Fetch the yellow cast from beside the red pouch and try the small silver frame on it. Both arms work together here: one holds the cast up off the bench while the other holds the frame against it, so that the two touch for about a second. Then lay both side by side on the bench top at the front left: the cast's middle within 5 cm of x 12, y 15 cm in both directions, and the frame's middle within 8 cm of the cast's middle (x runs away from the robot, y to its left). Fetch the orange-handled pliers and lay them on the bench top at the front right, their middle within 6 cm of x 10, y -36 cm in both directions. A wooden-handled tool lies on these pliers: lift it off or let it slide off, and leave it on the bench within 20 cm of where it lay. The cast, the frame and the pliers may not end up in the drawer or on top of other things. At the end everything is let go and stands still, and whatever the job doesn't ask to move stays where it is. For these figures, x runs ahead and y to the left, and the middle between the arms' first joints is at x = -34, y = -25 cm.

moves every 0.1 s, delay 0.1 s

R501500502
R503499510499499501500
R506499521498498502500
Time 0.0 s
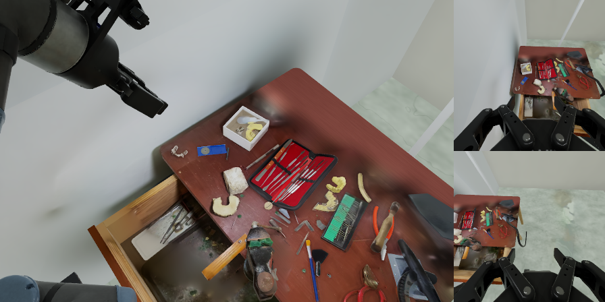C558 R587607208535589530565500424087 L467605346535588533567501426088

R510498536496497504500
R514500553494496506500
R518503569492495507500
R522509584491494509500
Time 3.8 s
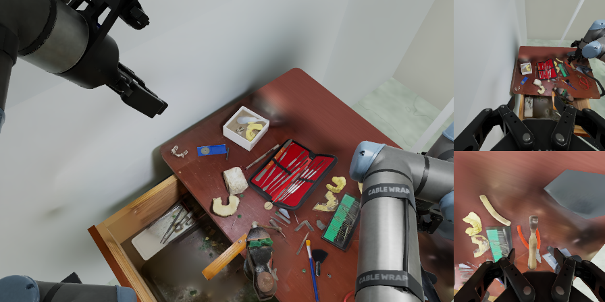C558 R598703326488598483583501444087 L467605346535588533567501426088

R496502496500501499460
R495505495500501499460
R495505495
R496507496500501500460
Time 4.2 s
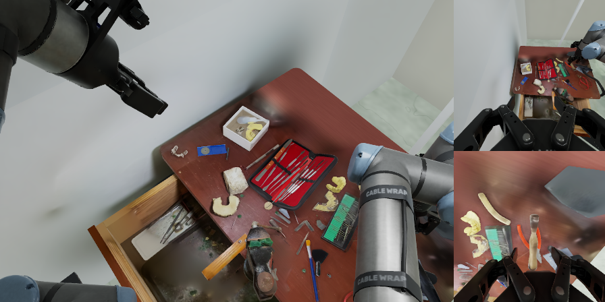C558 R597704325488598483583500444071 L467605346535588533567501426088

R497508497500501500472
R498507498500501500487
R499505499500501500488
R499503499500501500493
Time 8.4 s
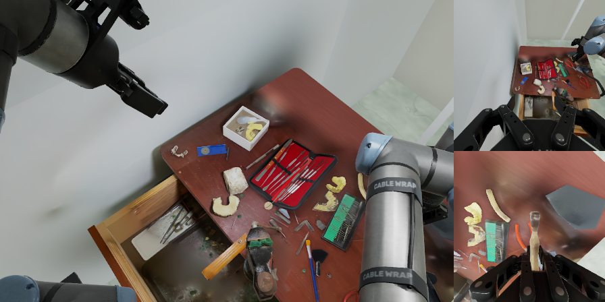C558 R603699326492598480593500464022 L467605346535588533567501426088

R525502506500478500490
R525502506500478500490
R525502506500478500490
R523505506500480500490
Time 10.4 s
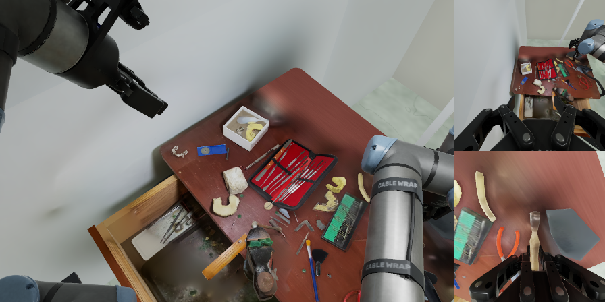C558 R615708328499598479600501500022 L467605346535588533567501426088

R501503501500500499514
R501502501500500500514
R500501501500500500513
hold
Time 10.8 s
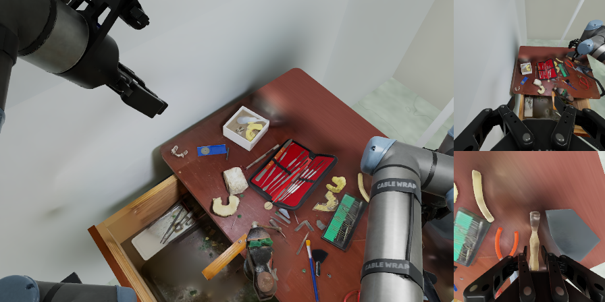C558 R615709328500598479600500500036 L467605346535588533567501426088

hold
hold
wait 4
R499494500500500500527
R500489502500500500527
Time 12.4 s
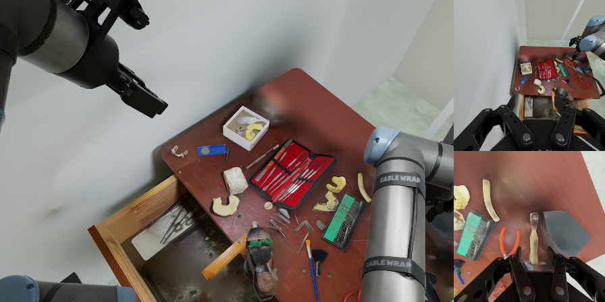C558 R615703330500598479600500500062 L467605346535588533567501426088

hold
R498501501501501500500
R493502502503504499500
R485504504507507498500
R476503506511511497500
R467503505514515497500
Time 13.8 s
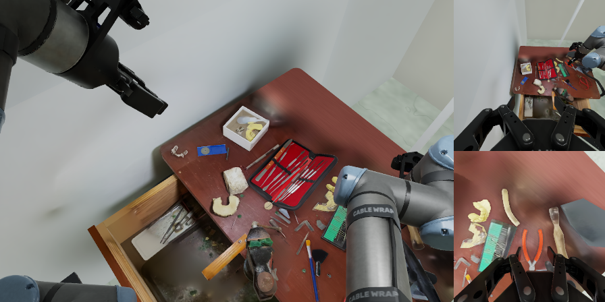C558 R599707329500600498597500476062 L467605346535588533567501426088

R499497501
R499497501
R500497501
R500498501
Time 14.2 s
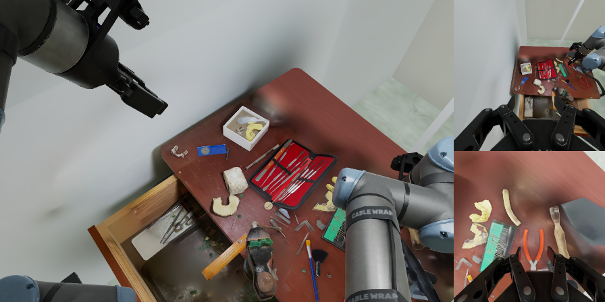C558 R598707329500600499597500475062 L467605346535588533567501426088

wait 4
R500504500
R500507500
R500510500
R500513499
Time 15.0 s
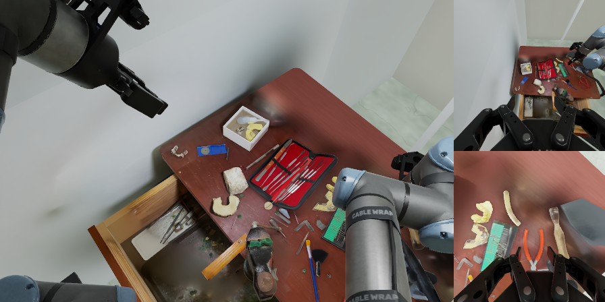C558 R598706330500600500597500475062 L467605346535588533567501426088

R500516499
R500516499
R500513499
R500511499
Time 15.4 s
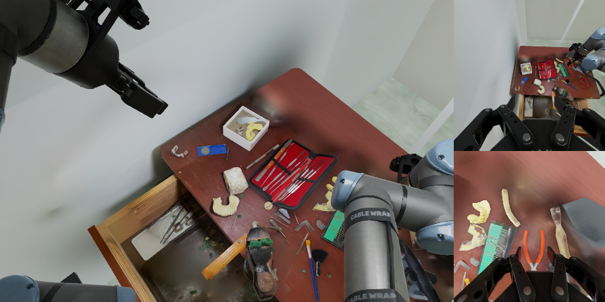C558 R598709330500600500597500475062 L467605346535588533567501426088

R500508499
R500506499
R500505499500500500460
R500504499500500500460
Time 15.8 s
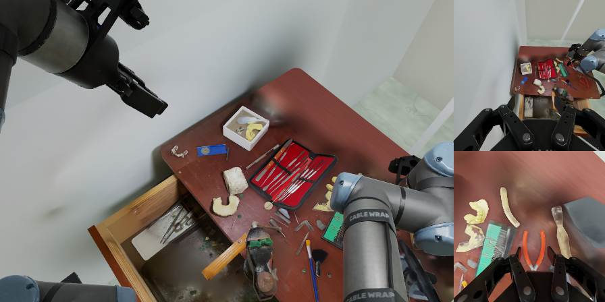C558 R598710330500600500597500475062 L467605346535588533567501426088

R500503499500500500460
R500502499
R500501499500500500460
R500501499500500500460
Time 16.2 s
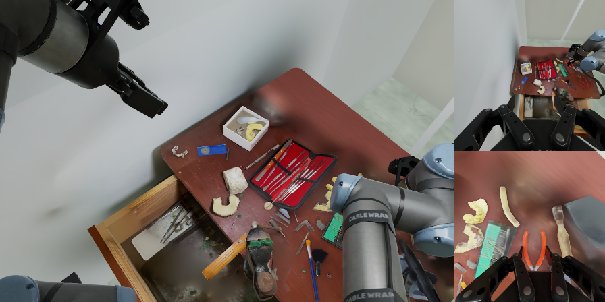C558 R598711330500600500597500475051 L467605346535588533567501426088

R500501499500500500460
R500501499499500500460
hold
hold
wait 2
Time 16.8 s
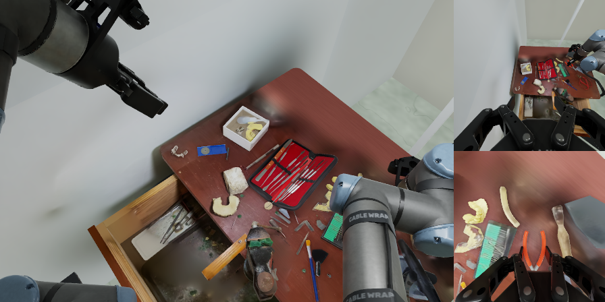C558 R598711330500600500597500475051 L467605346535588533567501426088

R500496499
R500492499
R500487499
R500483499
R500479500
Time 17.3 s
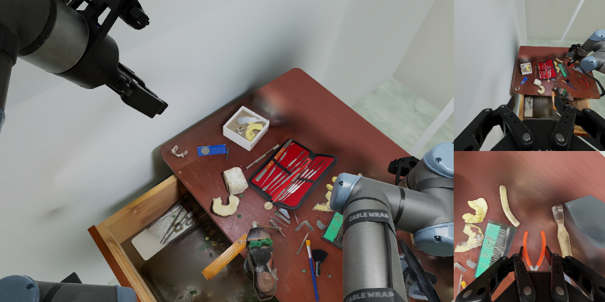C558 R598711329500600499597500475051 L467605346535588533567501426088

R500477501
R500481501
R500485501
R500489500
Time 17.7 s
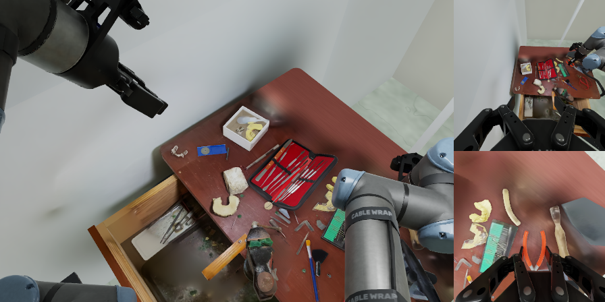C558 R598707329500600499597500475051 L467605346535588533567501426088

R500492500
R500494500
R500497500
hold
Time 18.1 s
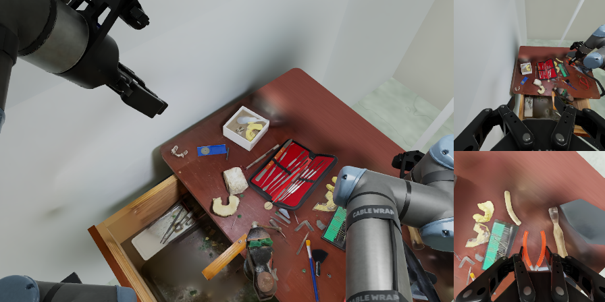C558 R598704329500600499597500475051 L467605346535588533567501426088

hold
hold
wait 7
R499501498500502500490
R498500496500505500490
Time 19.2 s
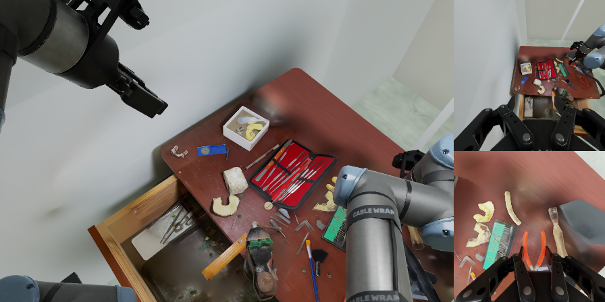C558 R598704329500600500597500475051 L467605346535588533567501426088

R496499493500509500490
R494496490501513500490
R491494487501516500490
R489493484501520500490
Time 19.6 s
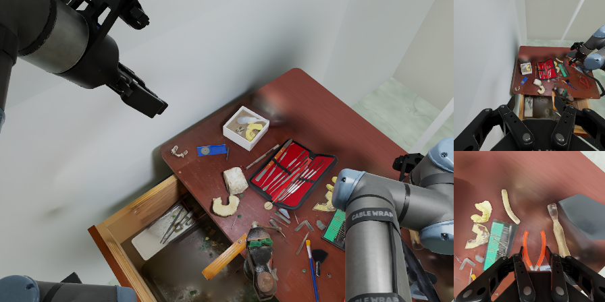C558 R597705328500600499595500469051 L467605346535588533567501426088

R487493480501523500490
R485492477500526500490
R483492474500529500490
R482492471500532500490
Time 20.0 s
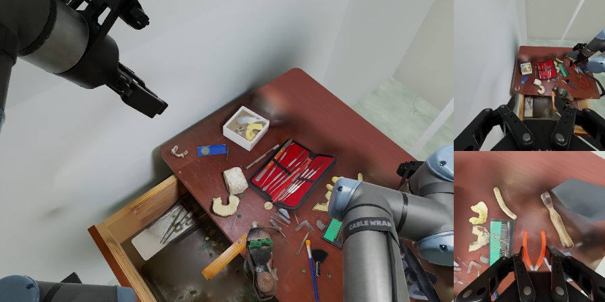C558 R594704323500600500588500452051 L467605346535588533567501426088

R481493467500535500490
R480493464501537500490
R478494461501539500490
R477494459501540500490
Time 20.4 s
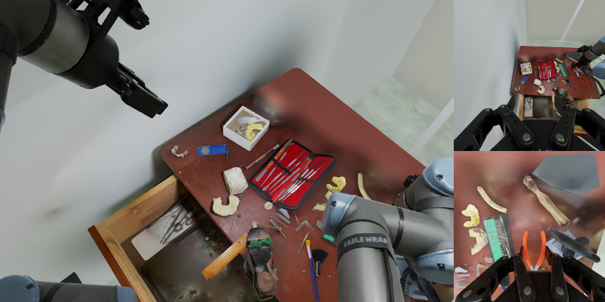C558 R589703314500600500568500427051 L467605346535588533567501426088

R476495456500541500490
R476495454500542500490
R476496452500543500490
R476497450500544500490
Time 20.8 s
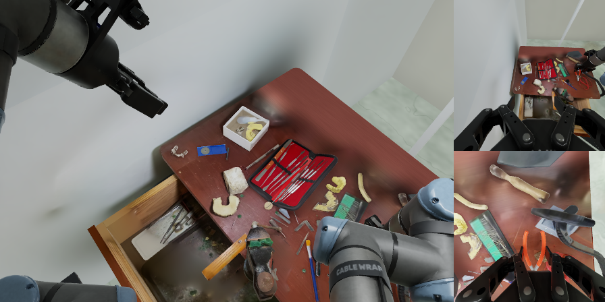C558 R584702305500600500543500410051 L467605346535588533567501426088

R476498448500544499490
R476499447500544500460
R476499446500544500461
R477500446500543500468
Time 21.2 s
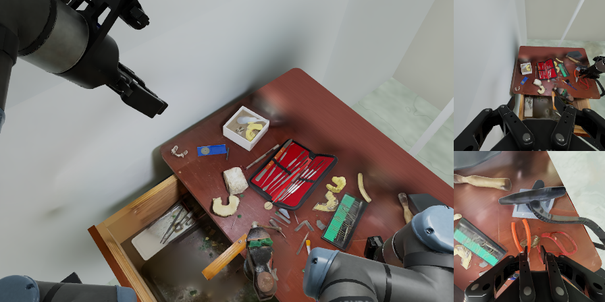C558 R578702291500600499503499400025 L467605346535588533567501426088

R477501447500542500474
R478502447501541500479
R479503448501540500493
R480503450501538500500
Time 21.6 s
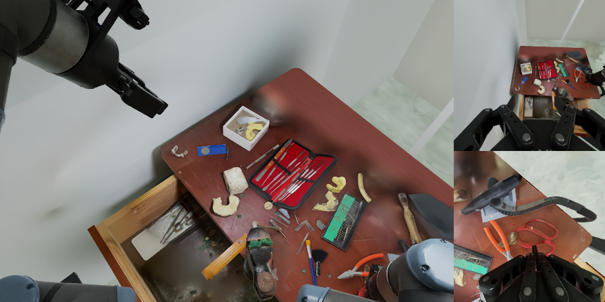C558 R572703278500600500469499405000 L467605346535588533567501426088

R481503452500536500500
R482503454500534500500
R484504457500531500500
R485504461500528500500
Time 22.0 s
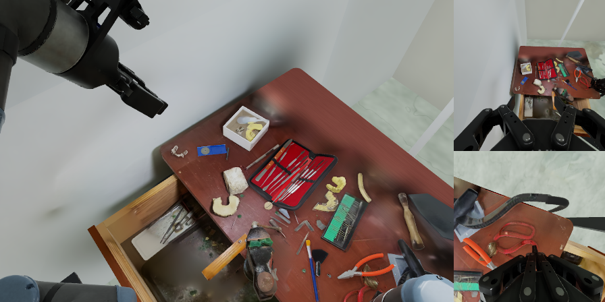C558 R568704268500600500445500416000 L467605346535588533567501426088

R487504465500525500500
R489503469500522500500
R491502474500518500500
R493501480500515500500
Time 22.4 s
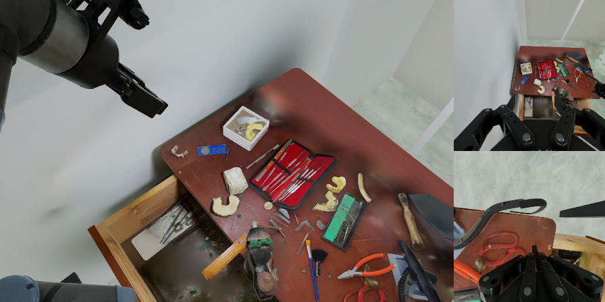C558 R565705259500600499428499430000 L467605346535588533567501426088

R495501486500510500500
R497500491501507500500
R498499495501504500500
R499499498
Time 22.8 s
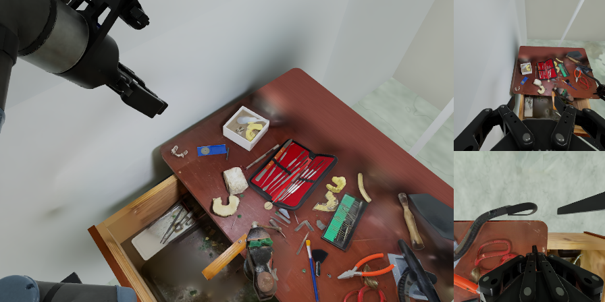C558 R563706255500600500421499438000 L467605346535588533567501426088

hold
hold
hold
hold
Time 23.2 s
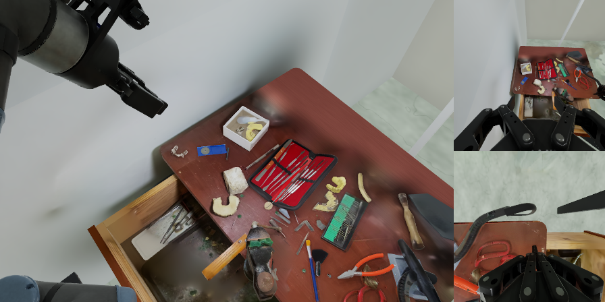C558 R563706255500600500421500439000 L467605346535588533567501426088

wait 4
R502499505499496500540
R504498509498493501540
R506497514497490501540
R507497516496488502540
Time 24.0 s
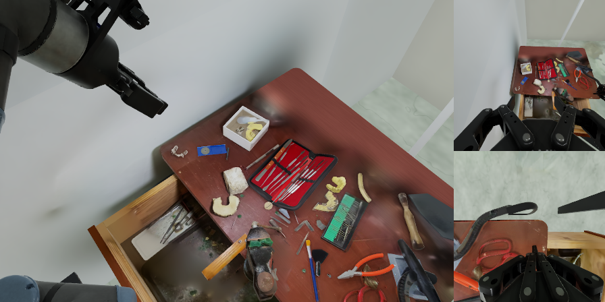C558 R564705256500600500422500437004 L467605346535588533567501426088

R508496518496486502540
R508496519496486503539
R508496519496485503524
R508496519496485503523
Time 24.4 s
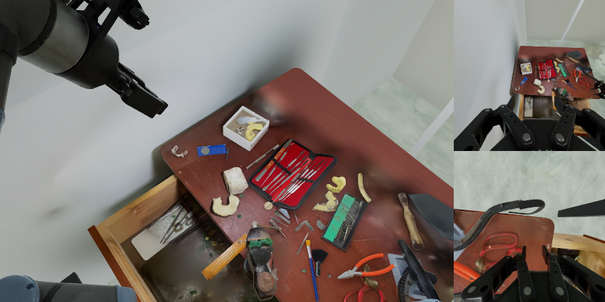C558 R565704261498600497430497429042 L467605346535588533567501426088

R509496519496485503518
R509496519496485503506
R509496519496485503500
R509496519496486503500
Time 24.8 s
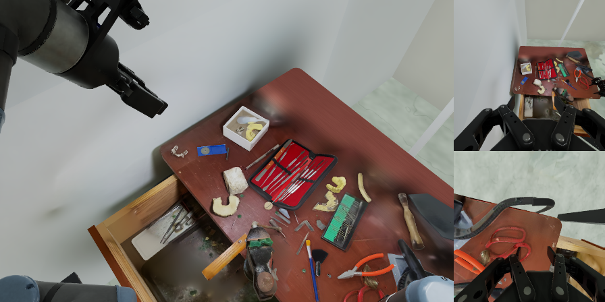C558 R567703265496600494439493421062 L467605346535588533567501426088

R509496519496486503500
R509496520496486503500
R509496520495485502500
R509496520495485502500
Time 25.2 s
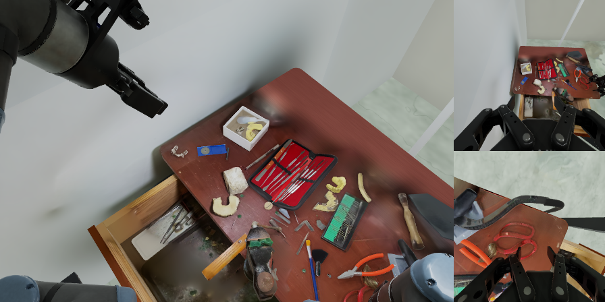C558 R570701271495599490451489414062 L467605346535588533567501426088

R509496519495485502500
R509496519496485503500
R509497519496485503500
R509497519496485503500
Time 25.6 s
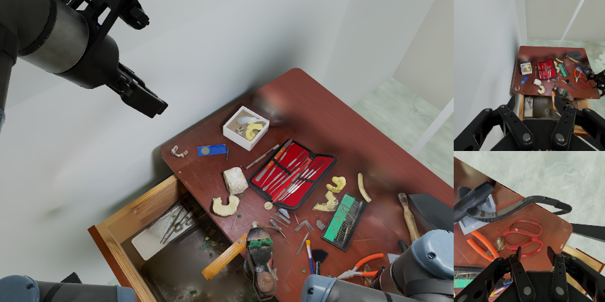C558 R572700276494599486462485409062 L467605346535588533567501426088

R509497519496485503500
R509498520496485503500
R509498520496485503500
R510499520496485503500
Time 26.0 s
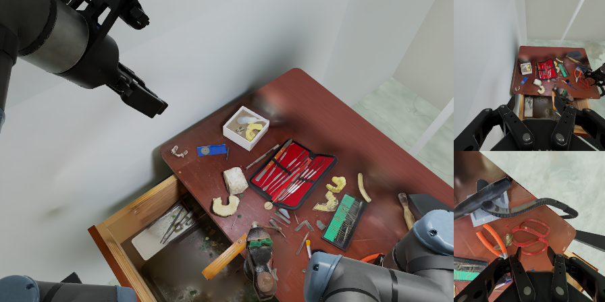C558 R574699281494598483474482405062 L467605346535588533567501426088

R510500520495485502500
R510500519495485502500
R510501519495485502500
R509502520496485503500
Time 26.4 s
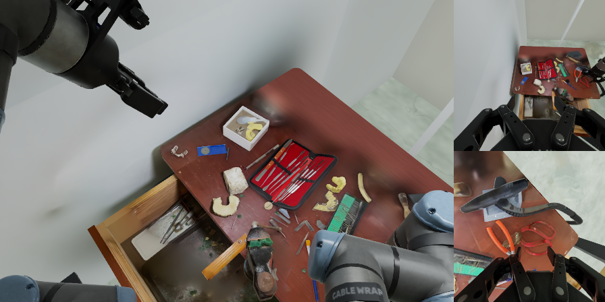C558 R576699285494598480485479403062 L467605346535588533567501426088

R509502520496485503500
R509503520496485503500
R509504520496485503500
R509504519496485503500
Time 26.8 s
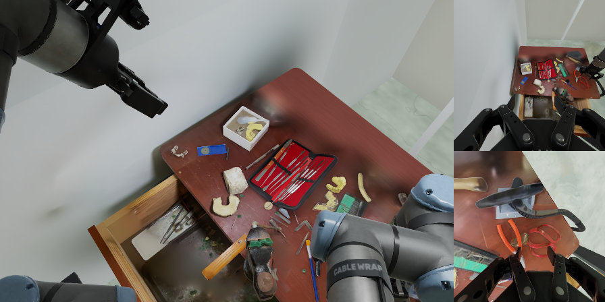C558 R579699291495597476499476403062 L467605346535588533567501426088

R507504514496488502500
R506504513497489502500
R506504512497490501500
R505504512497491501500
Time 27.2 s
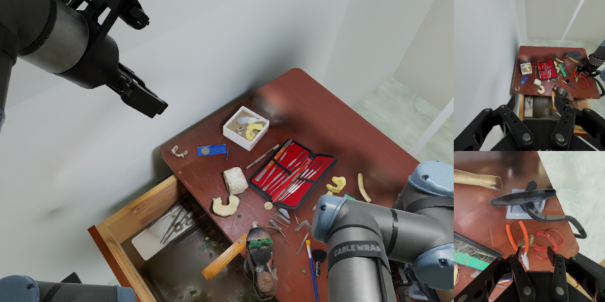C558 R580700295495596473509474404062 L467605346535588533567501426088

R505505512497491501500
R505505511497492501500
R505505510497492502500
R505505509497493502500
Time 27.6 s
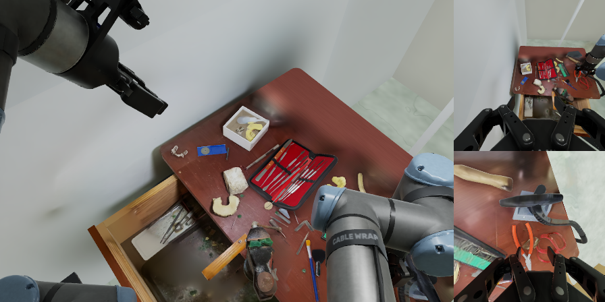C558 R582700298497596471517472406062 L467605346535588533567501426088

R504505508498493501500
R504504507498494501500
R504504506498494501500
R503504506498495501500
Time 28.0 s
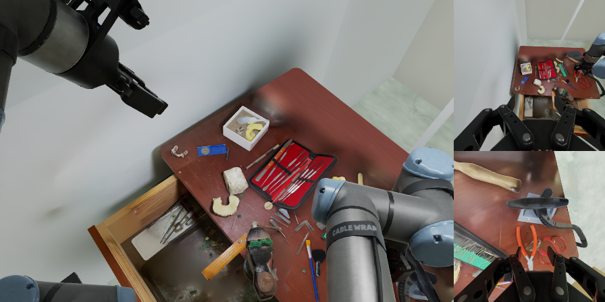C558 R582701300497595470522471407062 L467605346535588533567501426088

R503504505498495501500
R502504505498496501500
R502503504498496501500
R502503503499497500500
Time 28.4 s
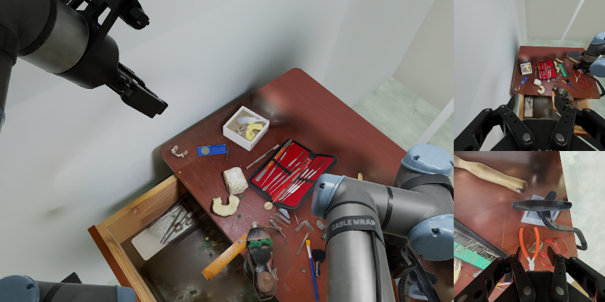C558 R583702302497595468525470408062 L467605346535588533567501426088

R502503503499497500500
R502503502499497500500
R502503502499497500500
R501503502499497501500
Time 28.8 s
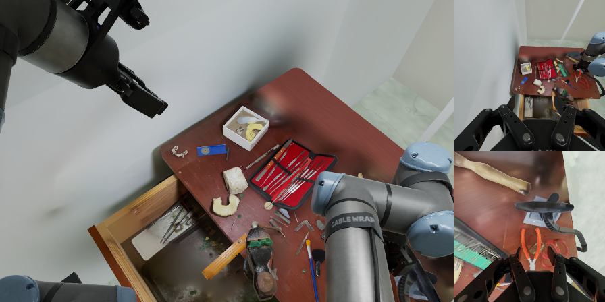C558 R584702303498595468528470409062 L467605346535588533567501426088

R501503502498497501500
R501503502498497501500
R501503502498497501500
R502503503
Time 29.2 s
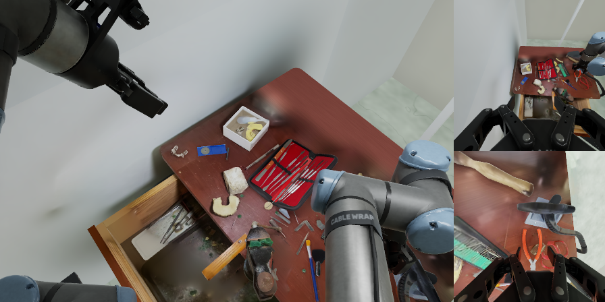C558 R584702304498594467530469410062 L467605346535588533567501426088

R502503503
R502503502499498500500
R501503501
R501502500
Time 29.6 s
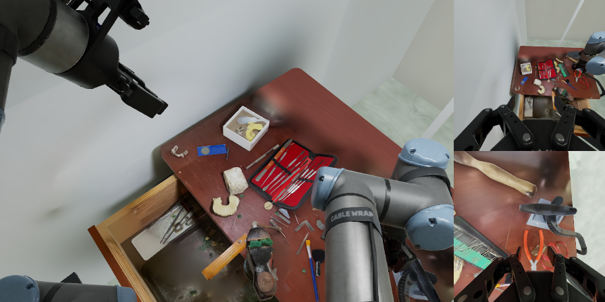C558 R584703304498594467532469410062 L467605346535588533567501426088

R500502499
hold
hold
hold
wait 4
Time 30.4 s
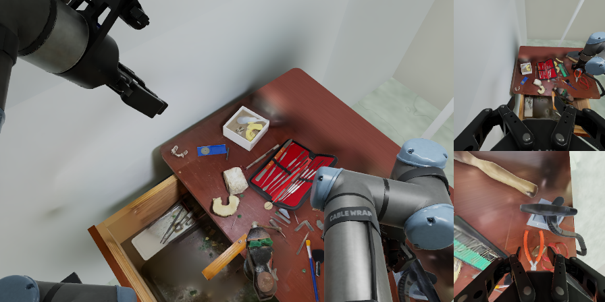C558 R584703304499594466533468411062 L467605346535588533567501426088

R501504499
R502508498
R504511497501500501500
R505513497
R505511498
R503510499
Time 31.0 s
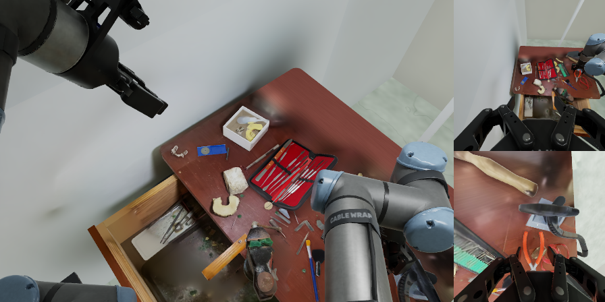C558 R585705303498594466533468411062 L467605346535588533567501426088

R502510499
R501508499
R501507499
R501505500
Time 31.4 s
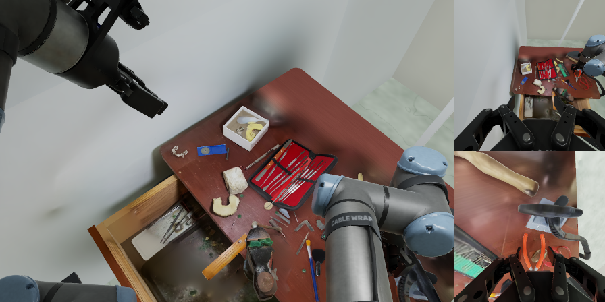C558 R585708303498594466533469411062 L467605346535588533567501426088

R501503500
R501502501500500500460
R501501501500500500460
R500500501500500500460
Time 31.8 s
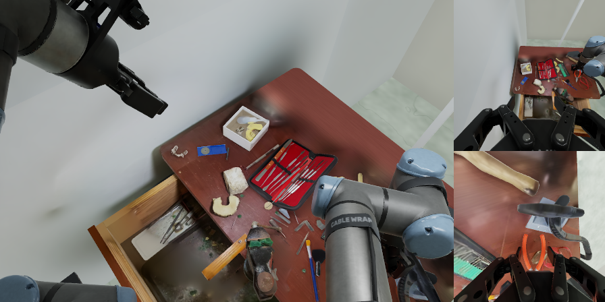C558 R585709302498594466533469411062 L467605346535588533567501426088

hold
R500499501501500500460
R500499501501500500460
R500499500501500500460
